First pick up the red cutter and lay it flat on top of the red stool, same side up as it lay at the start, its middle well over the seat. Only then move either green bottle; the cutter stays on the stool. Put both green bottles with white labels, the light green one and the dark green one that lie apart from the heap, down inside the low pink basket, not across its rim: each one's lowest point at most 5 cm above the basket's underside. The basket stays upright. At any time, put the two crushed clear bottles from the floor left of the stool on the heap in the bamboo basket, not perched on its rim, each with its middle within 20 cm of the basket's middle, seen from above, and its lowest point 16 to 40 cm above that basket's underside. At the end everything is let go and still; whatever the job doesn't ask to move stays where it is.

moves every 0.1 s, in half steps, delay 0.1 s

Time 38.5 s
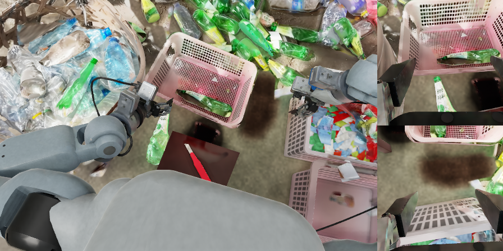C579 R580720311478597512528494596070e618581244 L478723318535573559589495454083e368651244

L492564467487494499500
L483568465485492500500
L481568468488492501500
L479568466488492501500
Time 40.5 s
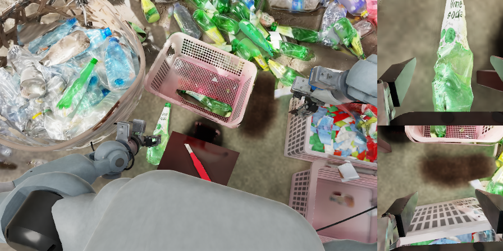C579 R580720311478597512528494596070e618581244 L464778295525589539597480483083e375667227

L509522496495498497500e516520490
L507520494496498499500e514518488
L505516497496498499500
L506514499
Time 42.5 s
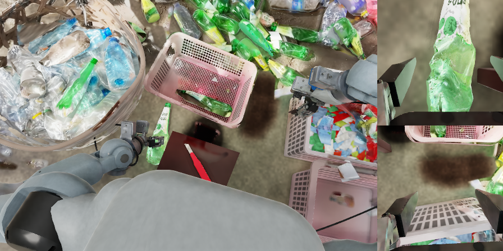C579 R580720311478597512528494596070e618581244 L467785294527590534596477486083e380672226

L506558500501510498500
L505554505
L506540509
L504532507
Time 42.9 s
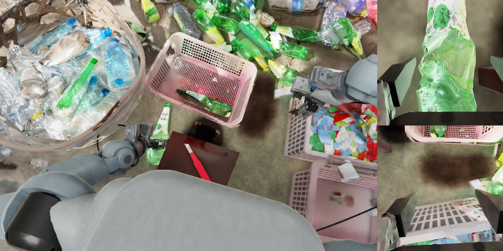C579 R580720311478597512528494596070e618581244 L470794294532589533594474480083e383676228

L500516506500500502460
L497506505500500502460
L497502503500500500460
L496504501500500500460
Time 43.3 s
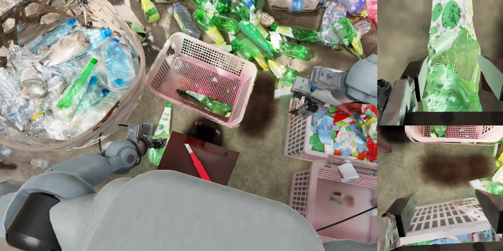C579 R580720311478597512528494596070e618581244 L471797294531589533594474480055e385678228

L496504501500500500460
L496504501500500500460
L496504501500500500460
L489482497
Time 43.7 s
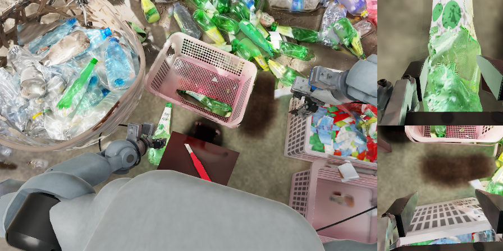C579 R580720311478597512528494596070e618581244 L471797294532589532594474480054e384677228

L482460492
L472434487500500502460
L474416486502500501460e456442482
L473408484502500500460e454432483
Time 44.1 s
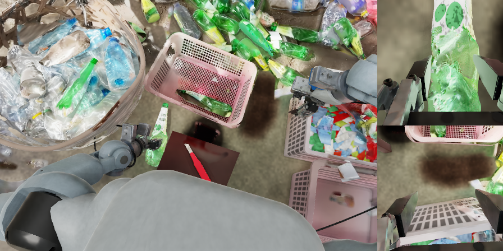C579 R580720311478597512528494596070e618581244 L467788292531589532595474480047e379671227

L473406482500500498460
L482440492
L496476501
hold
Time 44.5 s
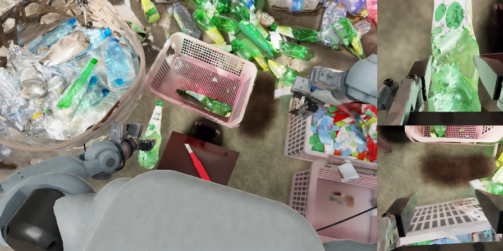C579 R580720311478597512528494596070e618581244 L463774289532589532594474480047e372660226

L497500505
L497500505
L497500503
L497500503
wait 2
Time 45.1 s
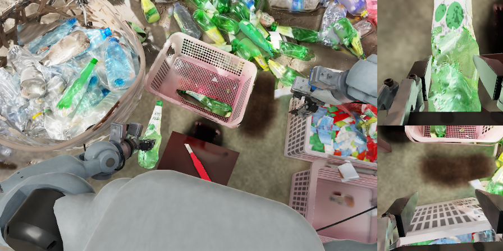C579 R580720311478597512528494596070e618581244 L463774290532589532594474480047e371659226

hold
L496472483510510506490
L493444465518522512490
L515432478517530510490
L531432507515530509490
L534444537515528509490
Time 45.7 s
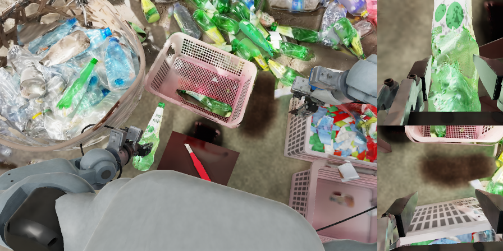C579 R580720311478597512528494596070e618581244 L463764287530588537592484463047e368652229

L539456548514526505490
L539468556511524503490
L540474558509524502490
L541478562511524501490
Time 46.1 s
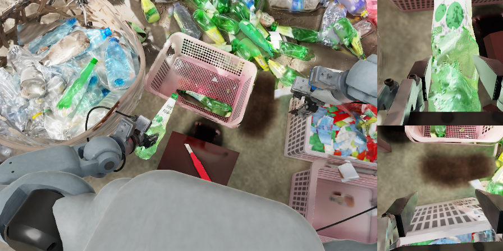C579 R580720311478597512528494596070e618581244 L470756296534586538584491446047e368653235

L539482562511522501490
L542484558508522500490
L543484557508522500490e515516552
L545486557510522499490e514512556
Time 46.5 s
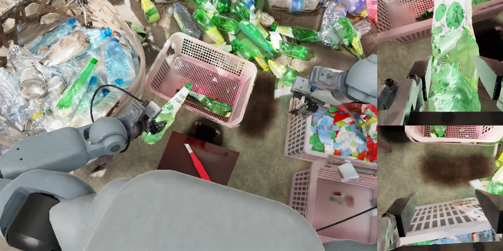C579 R580720311478597512528494596070e618581244 L478753308540584538574495433047e371658242

L545486555512524499490
L544488553512526499490
L546488552510526498490
L545488555508526498490
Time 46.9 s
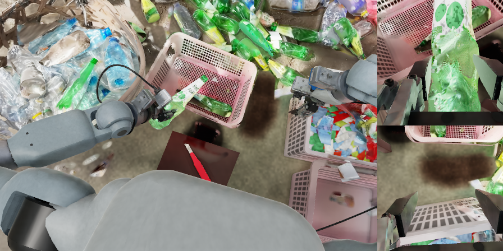C579 R580720311478597512528494596070e618581244 L487750318548580536560500420047e374660252

L543488557508526500490e524504560
L540490560509526502490e526500568
L539492562507528502490
L535500563503528503490
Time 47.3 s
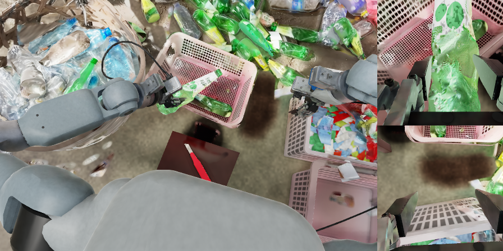C579 R580720311478597512528494596070e618581244 L496747328554579530543504410046e379662263

L531506566503526505490
L529522565502524508490
L531534558499524511490
L527546549497522513490e564506574
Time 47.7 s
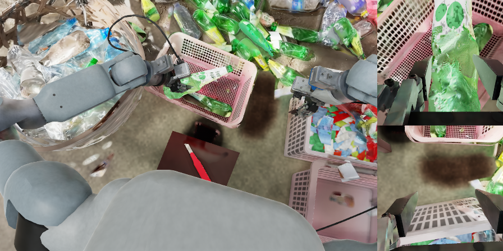C579 R580720311478597512528494596070e618581244 L503750339556581519525506403046e388664276

L524550545497522513490e565502570
L521558540498520515490
L523560540498518515490
L523560535497518513490
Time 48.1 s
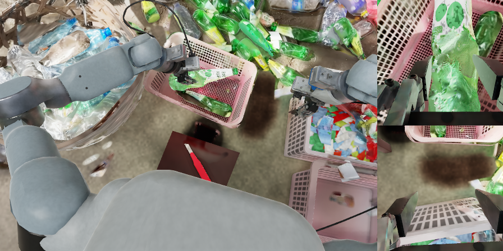C579 R580720311478597512528494596070e618581244 L508760347551586509509505401046e401666288

L520560538497518513490
L516562537496518516490
L515562535496516516490
L512564530498514517490
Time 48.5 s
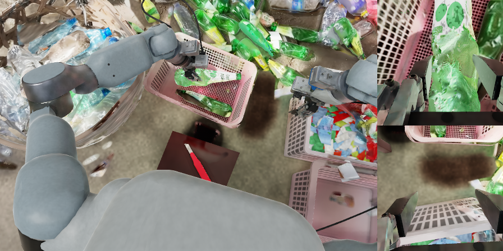C579 R580720311478597512528494596070e618581244 L513772353544590500494502400046e418668298

L504562524498512517490
L502544514499508511490
L495536512500504506490
L493536506500502506490
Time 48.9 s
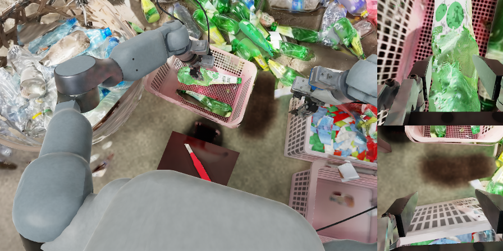C579 R580720311478597512528494596070e618581244 L515782357536593495487500401046e433669302

L498534500
L500526500
L496522499499502504490
L498518499
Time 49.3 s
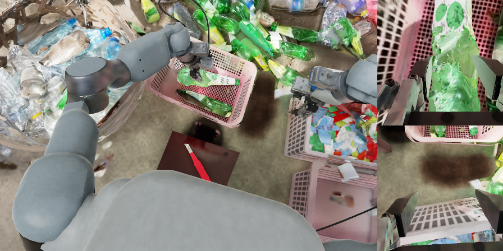C579 R580720311478597512528494596070e618581244 L515787357534594495486500401046e438670302

L504514499
L500514502
L500514500
L500516498
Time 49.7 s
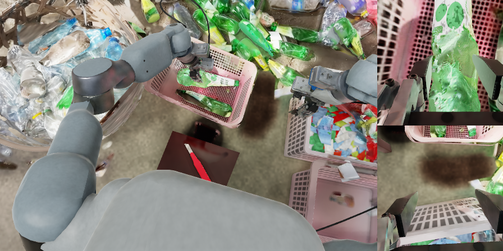C579 R580720311478597512528494596070e618581244 L515790358533594494486499401046e441671302

L501512498
L501508498500500500540
L501502498500500500540
L501502498500502500536
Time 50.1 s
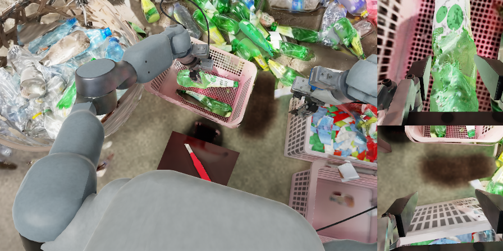C579 R580720311478597512528494596070e618581244 L514792357533594494486499401059e443672301

L501500498500502500517
L501500498500500500505
hold
hold
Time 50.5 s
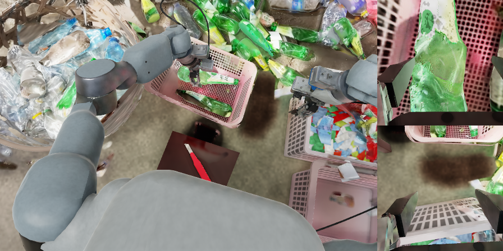C579 R580720311478597512528494596070e618581244 L515792357533594494486499401086e442672301

hold
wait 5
L494468501
L490436502
L493404506
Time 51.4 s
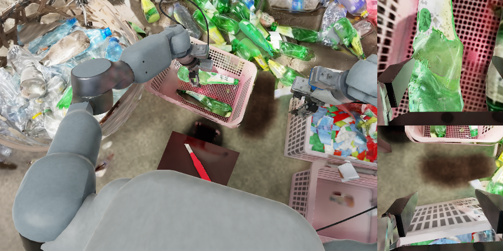C579 R580720311478597512528494596070e618581244 L513789357532594494486499401086e439670302

L502388501
L502384501
L500386502
L504430501
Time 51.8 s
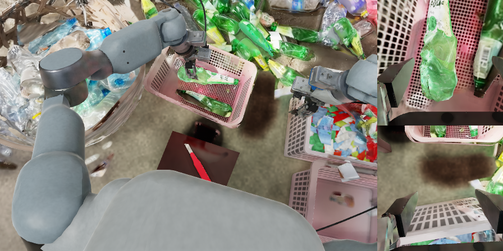C579 R580720311478597512528494596070e618581244 L510768358532594494487499401086e426663304

L510472499
L507498494
L503500495
L503500495
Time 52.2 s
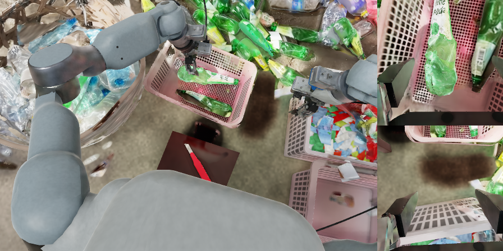C579 R580720311478597512528494596070e618581244 L510762359533594495486500401086e422660305

L503500495
hold
hold
hold
hold
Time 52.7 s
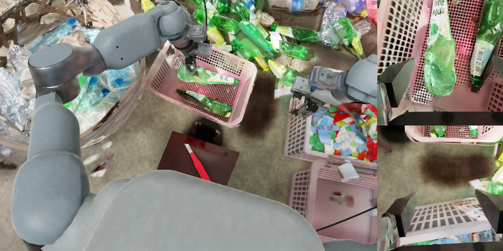C579 R580720311478597512528494596070e618581244 L510762358533594494486499401086e422660305

hold
hold
hold
hold
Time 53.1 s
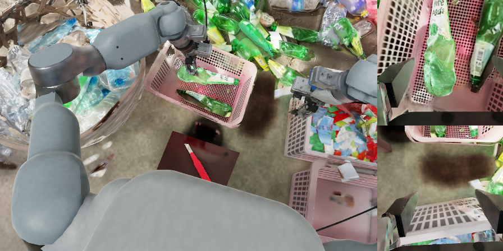C579 R580720311478597512528494596070e618581244 L510762358533594494486499401086e422660305

hold
hold
hold
hold
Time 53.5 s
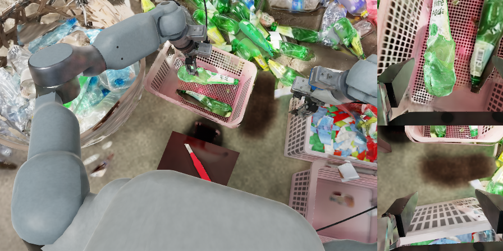C579 R580720311478597512528494596070e618581244 L511762358533594494486499401086e422660305

done
